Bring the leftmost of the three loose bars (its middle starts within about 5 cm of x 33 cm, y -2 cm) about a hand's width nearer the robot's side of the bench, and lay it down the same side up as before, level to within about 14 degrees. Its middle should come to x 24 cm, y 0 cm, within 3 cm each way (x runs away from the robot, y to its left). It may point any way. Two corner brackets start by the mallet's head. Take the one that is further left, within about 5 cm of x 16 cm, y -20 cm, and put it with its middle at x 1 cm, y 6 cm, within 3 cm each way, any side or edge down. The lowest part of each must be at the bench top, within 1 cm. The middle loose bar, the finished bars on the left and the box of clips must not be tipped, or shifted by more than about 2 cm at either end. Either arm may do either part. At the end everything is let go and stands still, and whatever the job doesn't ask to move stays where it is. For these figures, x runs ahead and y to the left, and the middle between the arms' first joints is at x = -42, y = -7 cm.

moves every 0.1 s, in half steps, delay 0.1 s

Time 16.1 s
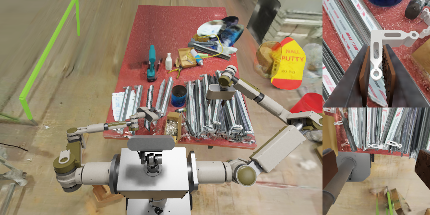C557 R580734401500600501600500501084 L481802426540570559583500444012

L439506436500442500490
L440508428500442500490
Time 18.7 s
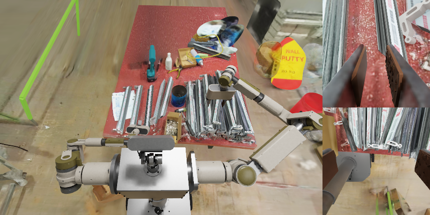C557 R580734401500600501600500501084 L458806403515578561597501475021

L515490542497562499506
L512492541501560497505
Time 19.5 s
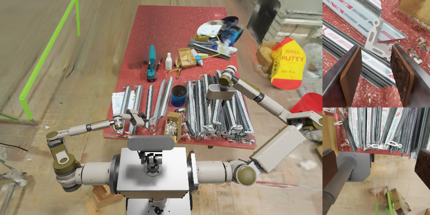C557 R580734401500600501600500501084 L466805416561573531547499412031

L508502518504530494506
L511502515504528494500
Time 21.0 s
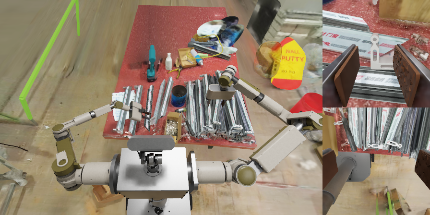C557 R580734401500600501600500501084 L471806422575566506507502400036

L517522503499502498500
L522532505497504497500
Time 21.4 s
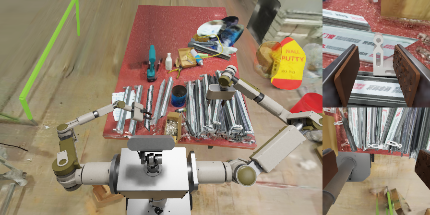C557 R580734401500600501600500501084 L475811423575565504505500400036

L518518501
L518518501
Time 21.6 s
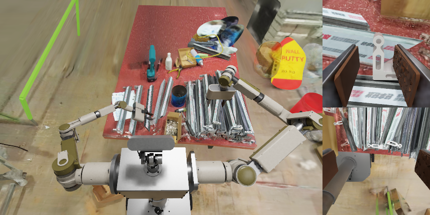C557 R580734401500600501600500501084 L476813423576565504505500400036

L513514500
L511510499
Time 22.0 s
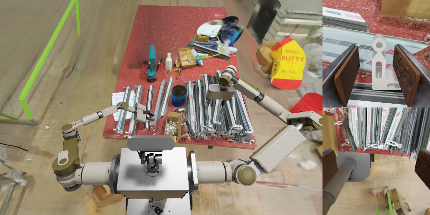C557 R580734401500600501600500501084 L479816423576565504505500400014

L500500500500500500486
L500500500500500500488
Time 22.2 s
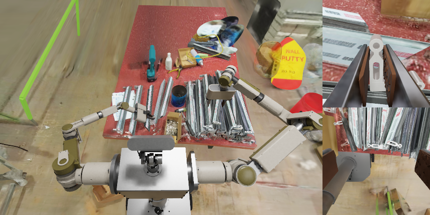C557 R580734401500600501600500501084 L479816423576565504505500400013

L500500500500500500488
L500500500500500500488
L502492499
L504486500
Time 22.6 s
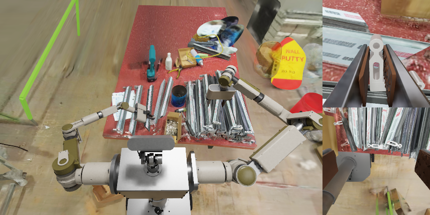C557 R580734401500600501600500501084 L479816423575566504505500400013

L505476502
L504468500
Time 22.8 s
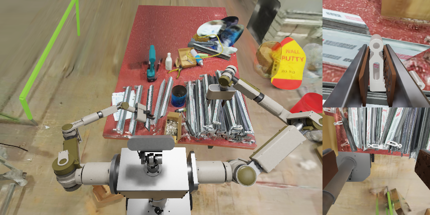C557 R580734401500600501600500501084 L480813423576565504506500400013

L503464501
L501462502
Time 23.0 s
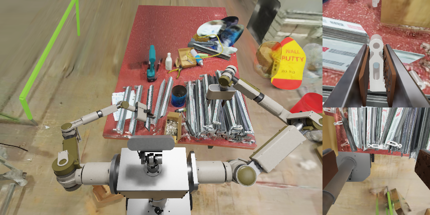C557 R580734401500600501600500501084 L480809423576565504506500400013

L501470502
L498482501
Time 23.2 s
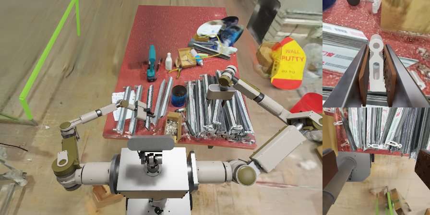C557 R580734401500600501600500501084 L480806424576565504505500400013

L498492501
hold
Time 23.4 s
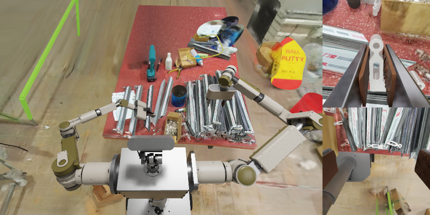C557 R580734401500600501600500501084 L480805424576565504505500400013

hold
hold
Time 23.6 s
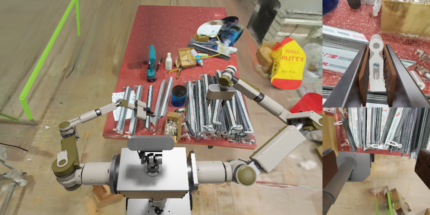C557 R580734401500600501600500501084 L480805424576565504506500400013

L497500497499500503490
L495500494498500505490
L488502488500498513490
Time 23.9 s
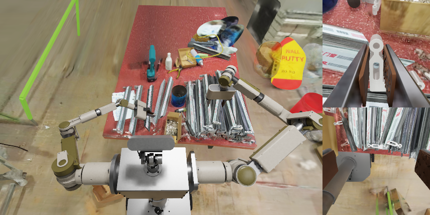C557 R580734401500600501600500501084 L479805423574567504506499400013

L482502484498496521490
L470500472497496532490
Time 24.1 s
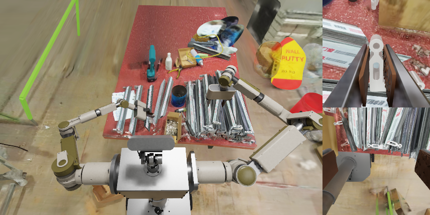C557 R580734401500600501600500501084 L477805421569573504508499400013

L460500461496494544490
L451502452496494553490
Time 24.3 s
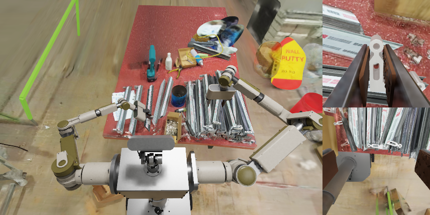C557 R580734401500600501600500501084 L472806417554584504511498401012

L444504446494494558490
L449508447494494554490
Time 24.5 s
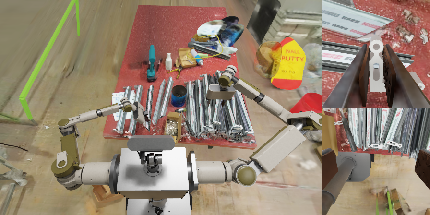C557 R580734401500600501600500501084 L465807411533594502515497401013

L455510450496494548490
L463522458495496537490
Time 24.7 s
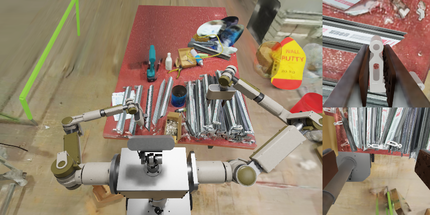C557 R580734401500600501600500501084 L459808406514599501518499402013

L471534465496498530490
L484546479497498517490
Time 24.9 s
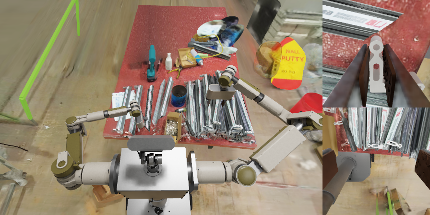C557 R580734401500600501600500501084 L455811401502600500519500402013

L498552492
L498542496
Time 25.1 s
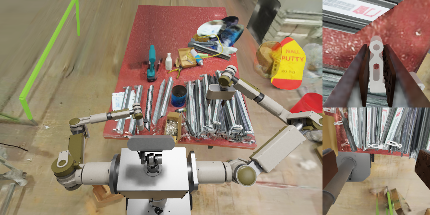C557 R580734401500600501600500501084 L455817401501600500519499402013

L501530497
L502520499
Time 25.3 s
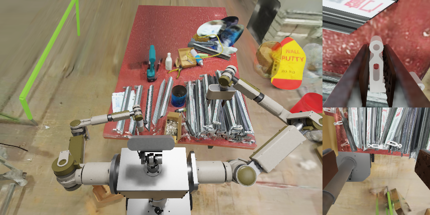C557 R580734401500600501600500501084 L455820400501600499520499402013

L501514497
L500508500
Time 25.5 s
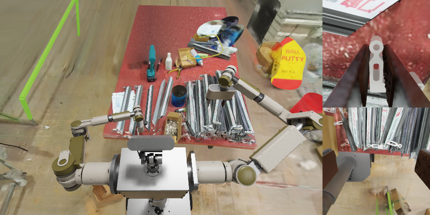C557 R580734401500600501600500501084 L455822400501600499520499402013

hold
hold
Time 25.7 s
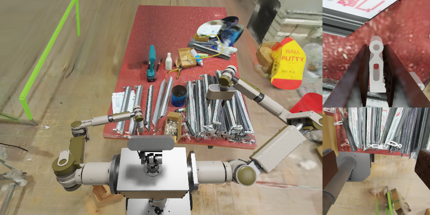C557 R580734401500600501600500501084 L455822400501600499520499402013

hold
L500500500501500502514
L500500500501500502514
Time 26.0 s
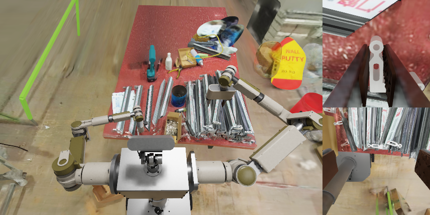C557 R580734401500600501600500501084 L455822401500600500519500402018

L500500500500500500508
hold
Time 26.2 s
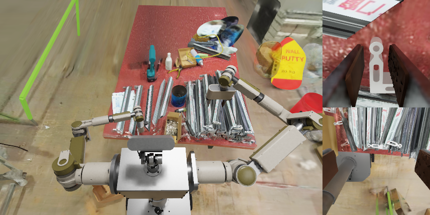C557 R580734401500600501600500501084 L455822401500600500519500402026

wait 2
L500492500
L500482500
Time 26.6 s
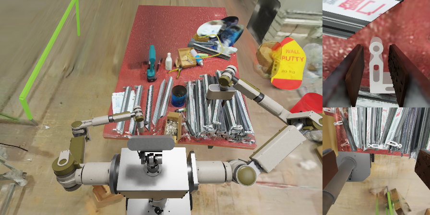C557 R580734401500600501600500501084 L455822400500600500519499402026

L500464500
L500448500
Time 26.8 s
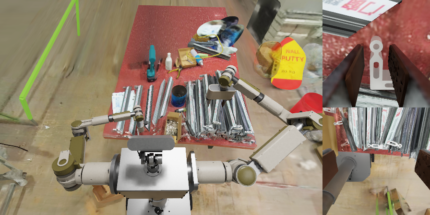C557 R580734401500600501600500501084 L455818400500600499519499402026

L495430503500500500516
L490418502500500500516
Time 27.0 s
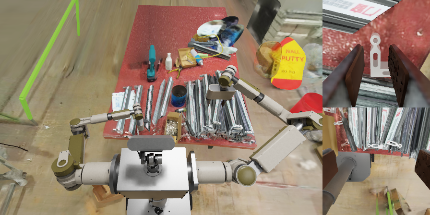C557 R580734401500600501600500501084 L455811400500600499519499402038

L490422502502500499517
L490428502502500499514
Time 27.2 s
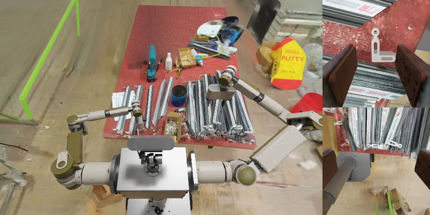C557 R580734401500600501600500501084 L454802400501600499519499402052

L490440502500500500512
L493452503500500500509
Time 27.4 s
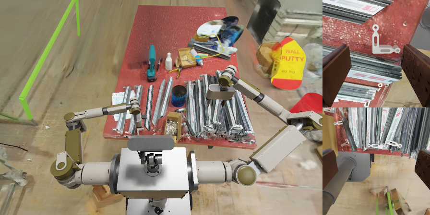C557 R580734401500600501600500501084 L453796400501600499519499402062

L496470502500500500505
L498482501
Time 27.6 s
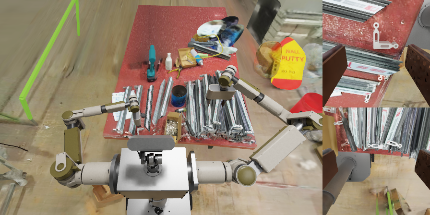C557 R580734401500600501600500501084 L452792401501600499519499402066

L500492500
hold
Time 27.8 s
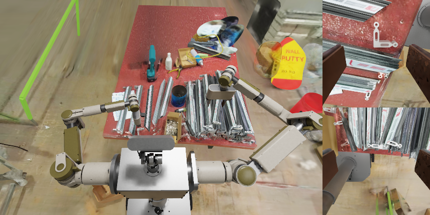C557 R580734401500600501600500501084 L452791401501600499519499402066

hold
hold
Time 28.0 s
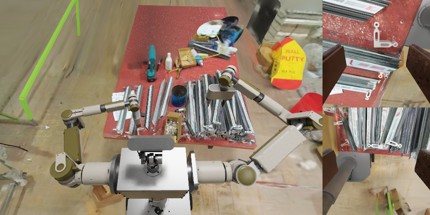C557 R580734401500600501600500501084 L452791401501600499519499402066

hold
hold
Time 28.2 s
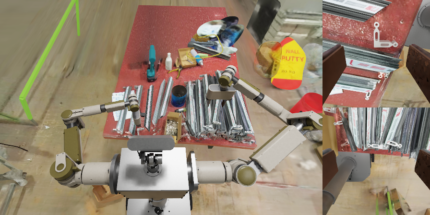C557 R580734401500600501600500501084 L452791401501600499519499402066

hold
hold
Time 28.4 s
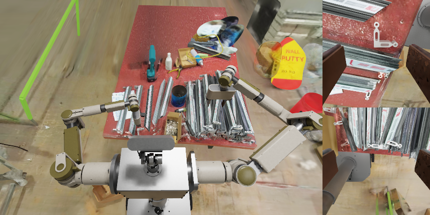C557 R580734401500600501600500501084 L452791401501600499519499402066

hold
hold
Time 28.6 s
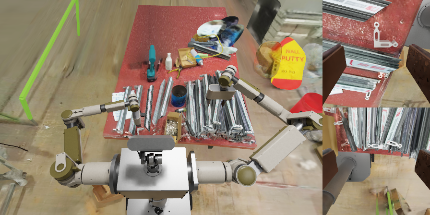C557 R580734401500600501600500501084 L452791401501600499519499402066

hold
hold
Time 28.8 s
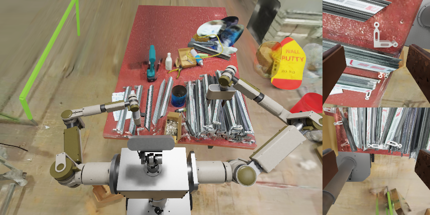C557 R580734401500600501600500501084 L452791401501600499519499402066

hold
hold
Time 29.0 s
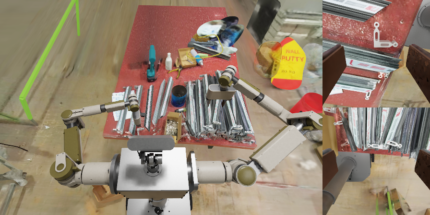C557 R580734401500600501600500501084 L452791401501600499519499402066

done
